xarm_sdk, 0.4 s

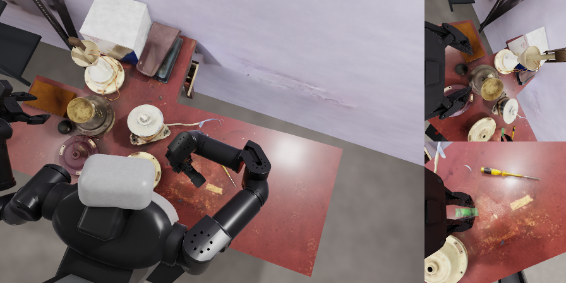R 239 -53 48, 0 0 -100, -89 45 0, 26. L 269 546 229, 48 -28 -83, -50 -87 1, 92. Camera 135 -220 1307, 20 7 -98, 33 -95 0
right.set_servo_cartesian([239.1, -52.8, 47.6, -180.0, -0.1, -116.6])
right.set_gripper_position(237)
left.set_servo_cartesian([268.7, 546.3, 228.7, 179.6, -34.1, -29.7])
left.set_gripper_position(850)

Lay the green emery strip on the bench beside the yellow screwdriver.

right.set_servo_cartesian([217.0, -130.6, 41.6, -179.9, 0.0, -119.8])
right.set_gripper_position(0)
